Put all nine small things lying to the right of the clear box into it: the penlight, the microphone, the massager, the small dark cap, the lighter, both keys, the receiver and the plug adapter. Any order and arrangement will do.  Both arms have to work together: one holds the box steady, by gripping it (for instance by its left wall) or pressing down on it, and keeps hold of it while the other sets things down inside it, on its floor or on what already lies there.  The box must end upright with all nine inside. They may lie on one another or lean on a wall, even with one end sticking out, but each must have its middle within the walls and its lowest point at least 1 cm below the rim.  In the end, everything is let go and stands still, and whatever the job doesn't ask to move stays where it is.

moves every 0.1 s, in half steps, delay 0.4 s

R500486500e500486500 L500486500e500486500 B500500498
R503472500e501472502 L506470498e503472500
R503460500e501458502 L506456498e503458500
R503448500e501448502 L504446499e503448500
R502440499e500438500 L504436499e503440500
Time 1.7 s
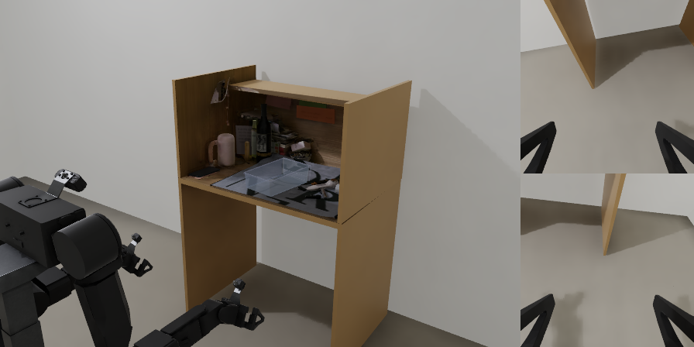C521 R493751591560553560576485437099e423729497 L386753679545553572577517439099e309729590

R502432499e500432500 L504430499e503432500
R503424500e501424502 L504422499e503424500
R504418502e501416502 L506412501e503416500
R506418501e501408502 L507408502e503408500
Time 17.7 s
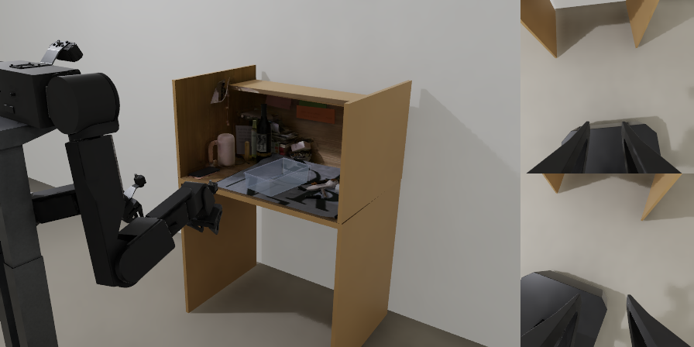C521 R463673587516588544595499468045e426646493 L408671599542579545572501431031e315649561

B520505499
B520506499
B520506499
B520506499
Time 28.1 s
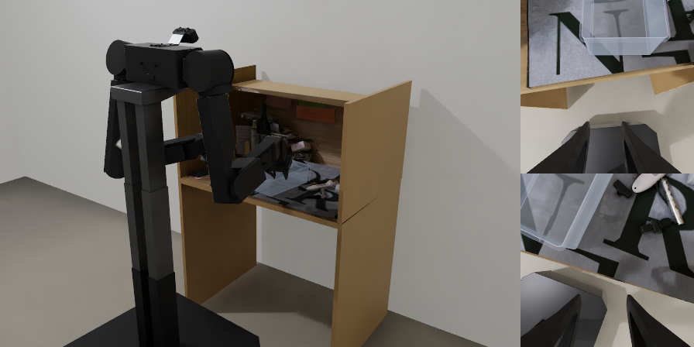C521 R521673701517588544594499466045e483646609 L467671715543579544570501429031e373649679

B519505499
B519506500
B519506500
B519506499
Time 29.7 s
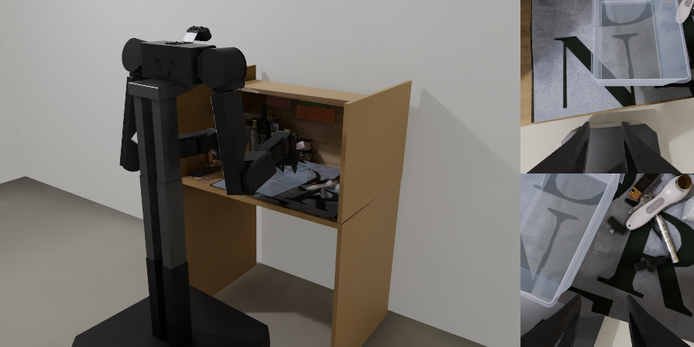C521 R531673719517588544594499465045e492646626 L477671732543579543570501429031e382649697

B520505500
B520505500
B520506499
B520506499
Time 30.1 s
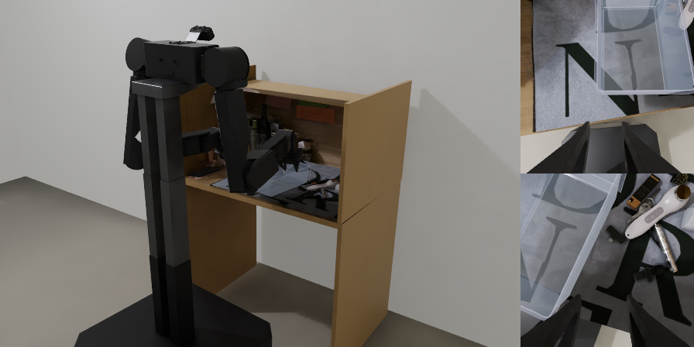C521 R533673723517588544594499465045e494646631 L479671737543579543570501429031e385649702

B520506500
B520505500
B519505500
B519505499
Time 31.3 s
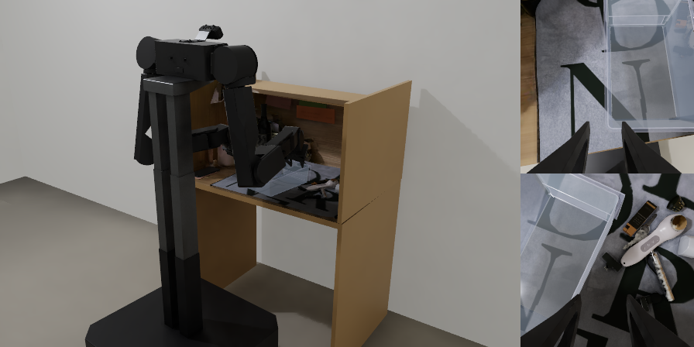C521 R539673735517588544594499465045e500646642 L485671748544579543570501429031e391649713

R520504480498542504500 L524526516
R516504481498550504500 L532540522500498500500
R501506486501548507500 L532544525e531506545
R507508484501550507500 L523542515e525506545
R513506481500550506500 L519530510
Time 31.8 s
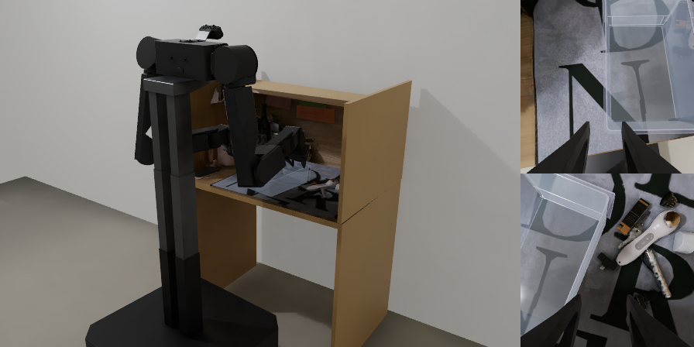C521 R544673732524589539587498451045e497647644 L487673750544579543569500428031e392649716

R511508482500550506500 L503536503
R513508484500550506500 L501538502
R515508490501550507500e482504550 L502532506e506500529
R516506491501550507500e493502551 L502526509e507500536
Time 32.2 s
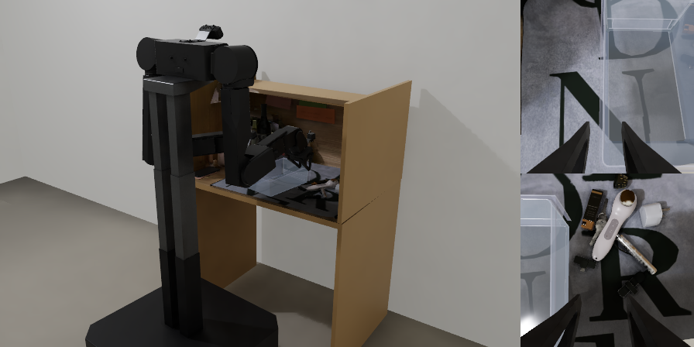C521 R547674727534590528564500423045e488650651 L493679754545578544571499429031e397651721

R518508490498546504500 L502514509
R510512497500548506500 L499508498
R507524496499546511500 L500504494500500503495
R509532498500542516500e513496549 L499502496500500503495
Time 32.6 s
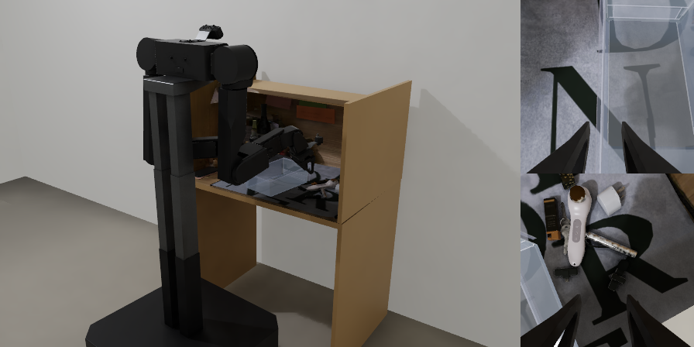C521 R551674722540591515535501406045e482651659 L493685754544579543571499430031e397651723

R505562496498524525500e531496521 L502502496500500500490e504498523
R500590500499502535500 L503498497502500499490e502498527
R502580490496500527500 L501500502503504500490
R505554490495502512500 L495500504501500502491
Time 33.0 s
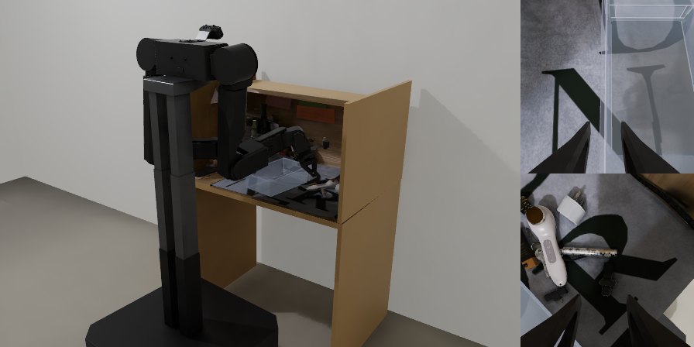C521 R555677719539592501500501400045e481651669 L493686755543579544571500430028e397651727

R497526505500500506500 L497502500498498501492
R498510507e511498498 L497500500500498500494
R498502507e509498495 L500500500500500500495
hold
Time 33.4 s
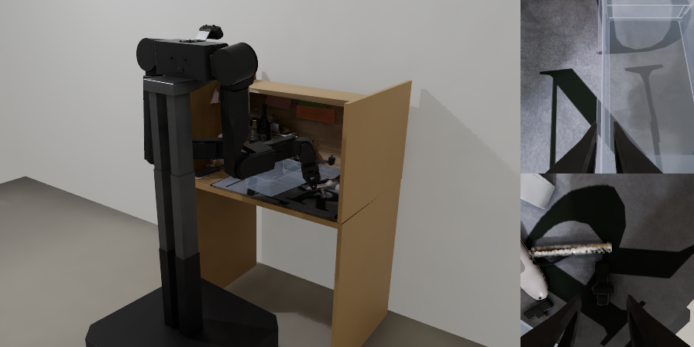C521 R555691717522597498494500400045e487650671 L494686755544579544571500429013e398651729

hold
R497502503
R498500504
R498498504 L500498500500500500505
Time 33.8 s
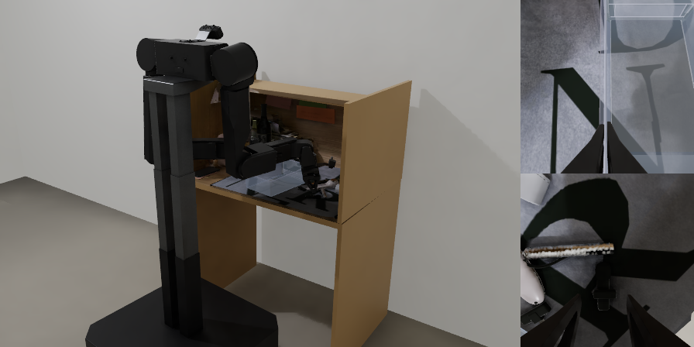C521 R555693718521598499494500400045e488650670 L493687755543579544571501430002e398651729

R498498504
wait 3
R500504503
R498510501
R497514500
R499512498e512498487
R499514498e515498484
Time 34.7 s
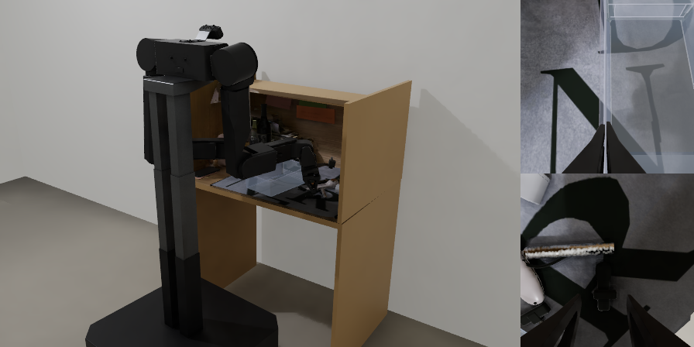C521 R555693718521598499494500400045e488650670 L493687755543579544571500430001e398651730

R505512493
R502516490
R499516493
R498514491
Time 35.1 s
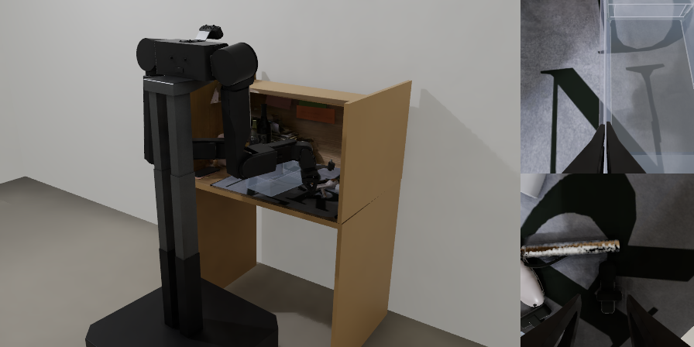C521 R555696720521598500494501400045e489650670 L493687755543579544571501430001e398651730

R499510493e515498484
R499508493e517496483
R507504486
R501506489
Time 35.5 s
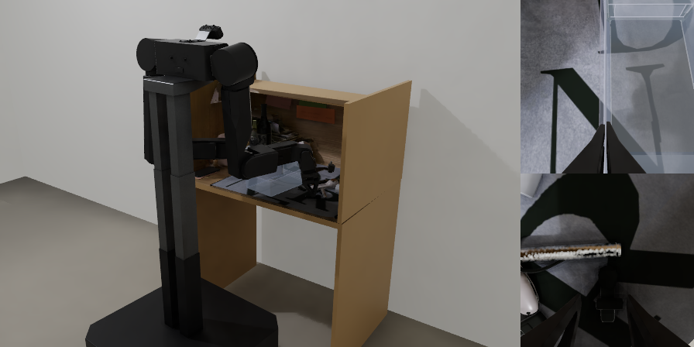C521 R555698719521598499494500400045e491650669 L493687755543579544571501430001e398651730

R498508491
R498510491
R498510491e511498485
R498508491e513496484
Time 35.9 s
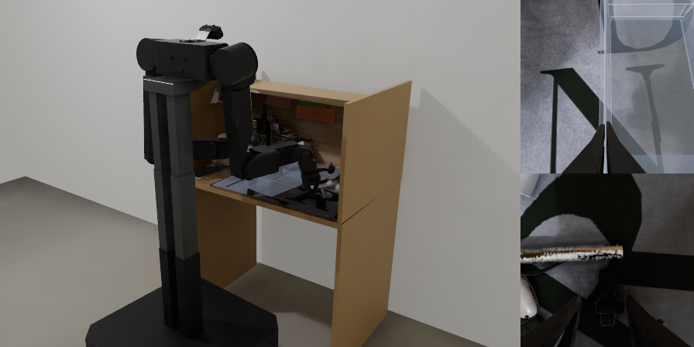C521 R555699719521598499494501400045e492650668 L493687755543579544571501430001e398651730

R505506488
R502508487
R498508491
R498506491
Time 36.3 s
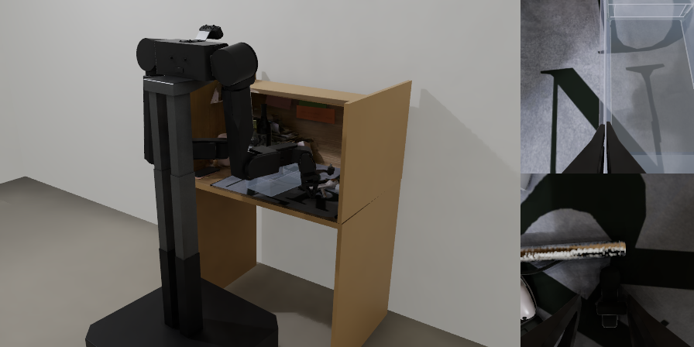C521 R555701720521598500494501400045e493650668 L493687755543579544571501430001e398651730

R498508491
R498508491e508498488
R498510491e510496487
R500500500500500500500
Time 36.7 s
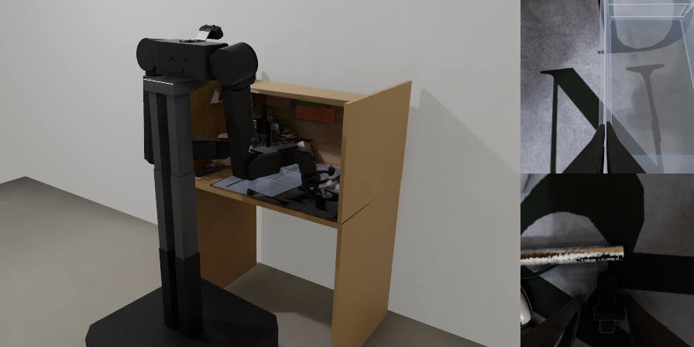C521 R555701719521598499494500400045e494650667 L493687755543579544571501430001e398651730

R500500500
hold
hold
R499500498500498500460
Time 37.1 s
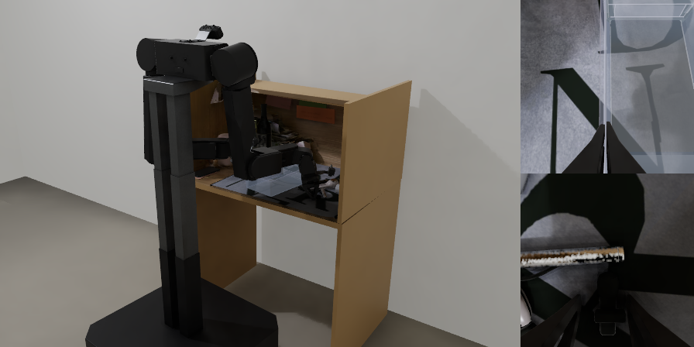C521 R555702719521598500493501400045e495649666 L493687755543579544571501430001e398651730

R499500498500498500460
R499500498500500500470
R500500497500500500474
R499500498500500500474
R497500497500500500474
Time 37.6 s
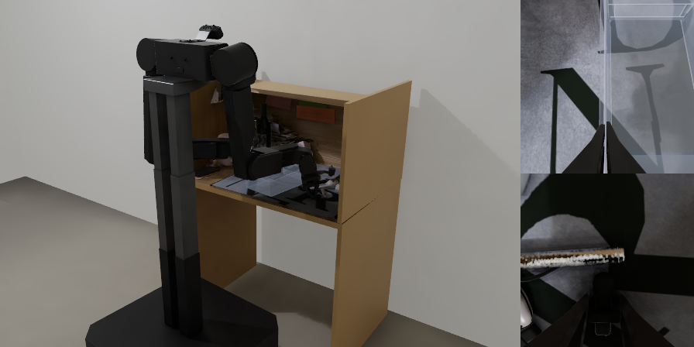C521 R556702720521598500493501400029e496649666 L493687755543579544571501430001e398651730

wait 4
R500476500
R499454498
R498418507501488492490
R492396518504480489490
R473394539510466484490
R458400559514454483490
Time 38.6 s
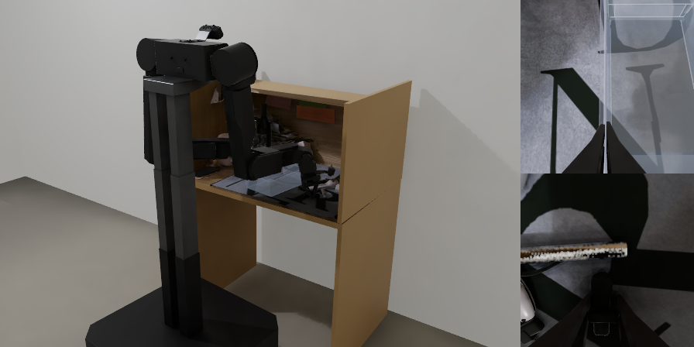C521 R554700720519598500493502400027e496649666 L493687755543579544571501430001e398651730

R437430575513452484490
R434456586513454484490
R423486595511454488490
R413502601513454491490
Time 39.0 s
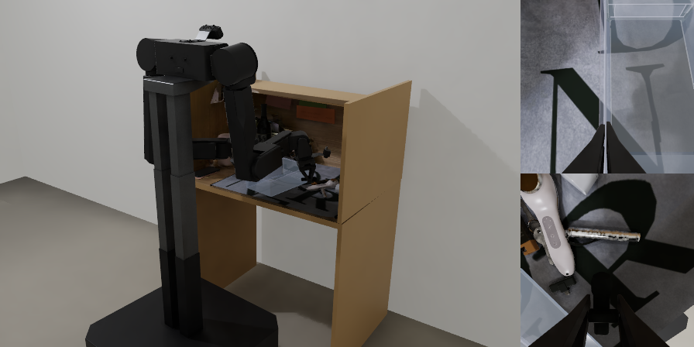C521 R549683727522597508512506401027e498649663 L493687755543579544571501430001e398651730

R420544582504466505490
R436582557490478516490
R465600530483488520490
R484590521486494517490e523492533
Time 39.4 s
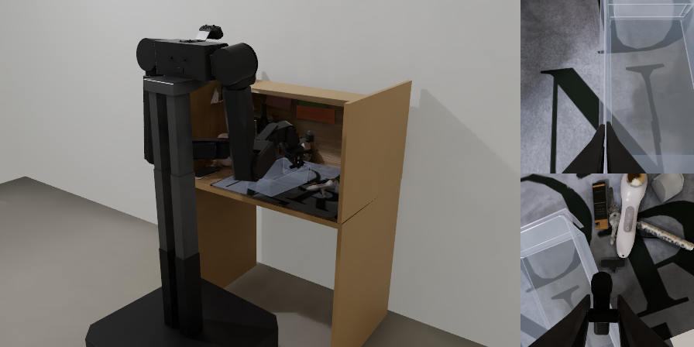C521 R536675747528592528550511414027e496649665 L493687755543579544571501430001e398651730

R496564511489498512490e522492523
R500546503491498505490
R504528502
R504520502
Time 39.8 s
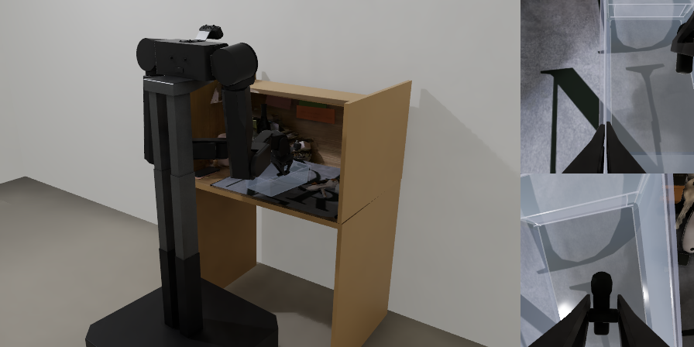C521 R526690754514596526557513419027e495649670 L493687755543579544571501430001e398651730

R507506505500502500514
R505498506500502500510e517494504
R504498507500500500509e517494504
R507498502
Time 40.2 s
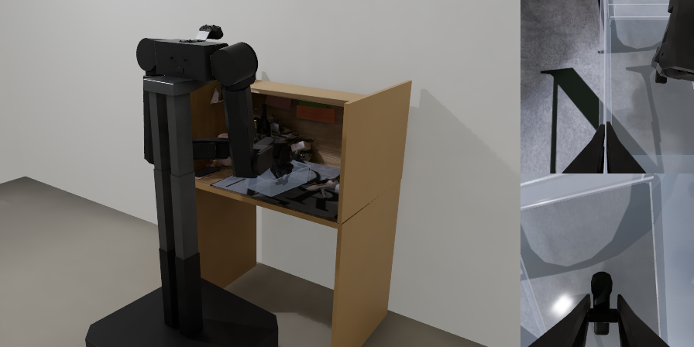C521 R525700754510597521558512419027e497649672 L493687755543579544571501430001e398651730

R511498498
R511498498
R511498498
R507498499
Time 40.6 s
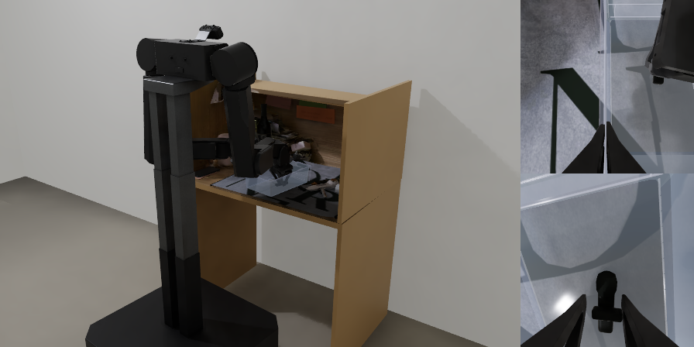C521 R525700755509597522557513419035e498649673 L493687755543579544571501430001e398651730

hold
hold
hold
R500478500
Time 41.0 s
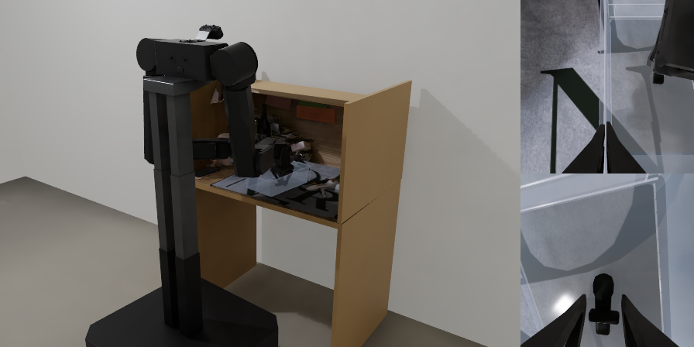C521 R526701755509597522557513419035e498648673 L493687755543579544571501429001e398651730

R500456500
R508418501511502488500
R513392502519504479500
R533394493520506477517
R553412481519510479517e522494468
R591450475510518484509
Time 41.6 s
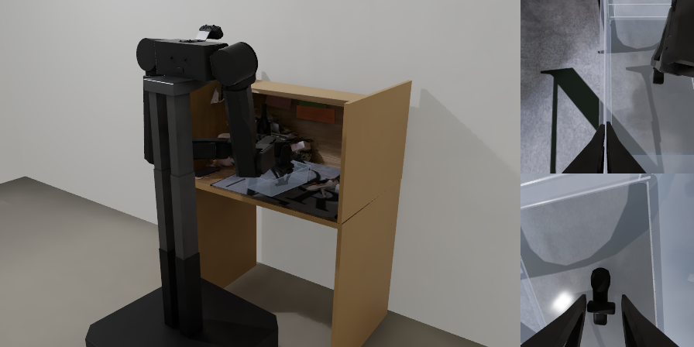C521 R526696754510597520557511419035e500648672 L493687755543579544571501430001e398651730

R611480476505520490500
R622498480502522496500
R625504477500522497500
R617518477499522498500
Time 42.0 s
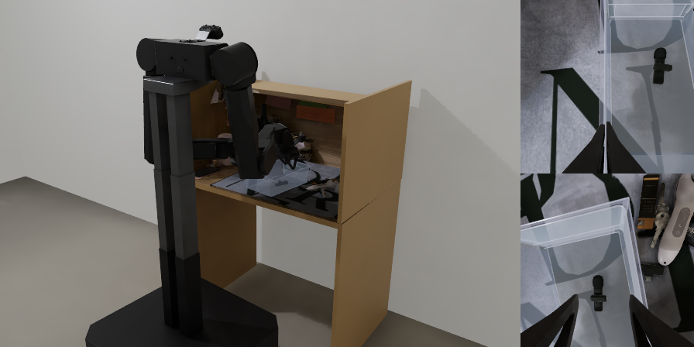C521 R538678752528591530553511416051e504647668 L493687755543579544571501430001e398651730

R611528476497522500500
R562548484491512521500
R522558489484502540500
R505552493489500528500
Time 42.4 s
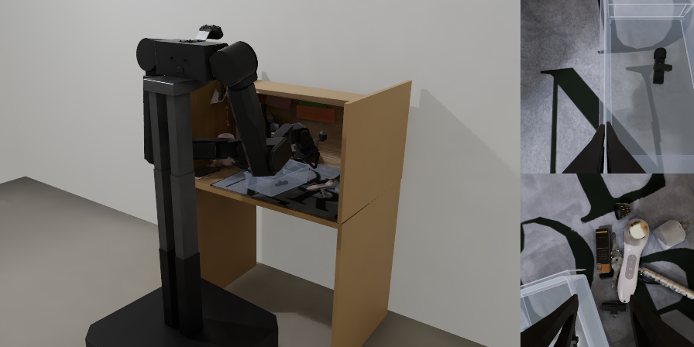C521 R559678749535590527542511410051e512644668 L493687755543579544571501430001e398651730

R507540496495502510500
R493526495498502507500
R490514498500502506500
R492500506
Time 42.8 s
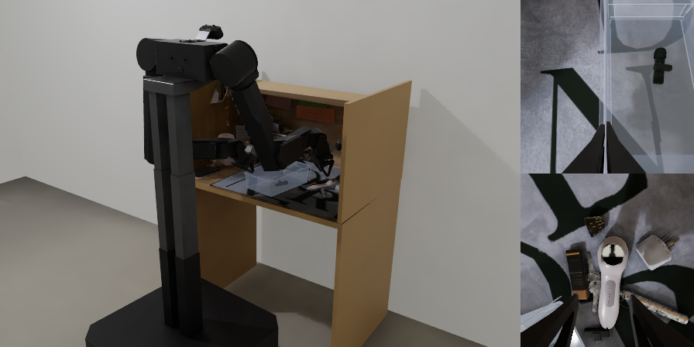C521 R571686747523595519536510407051e520641672 L493687755543579544571501430001e398651730

R491498508
R491498508
R491498508
R494498505
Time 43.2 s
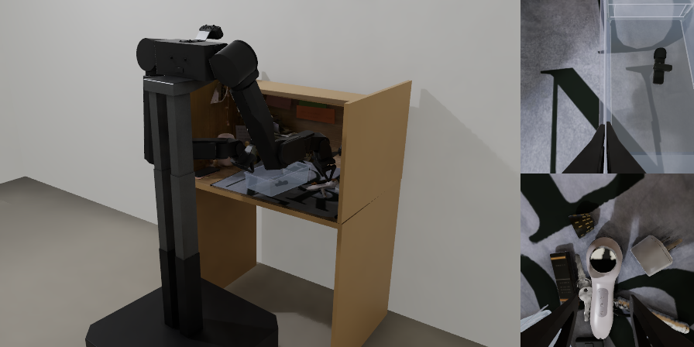C521 R572691745521596516535509407051e521640674 L493687755543579544571501430001e398651730

R494498505
R494500505
R494500505
R494500502
hold
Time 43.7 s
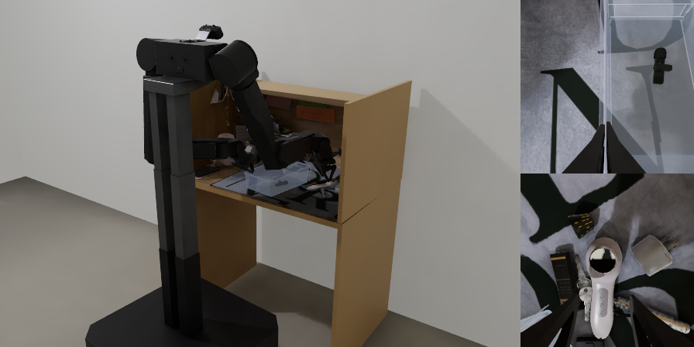C521 R571691745520596517534509407051e521640674 L493687755543579544571501430001e398651730

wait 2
R500514500
R500528503
R496528498
R493526498497502503500
R500520500
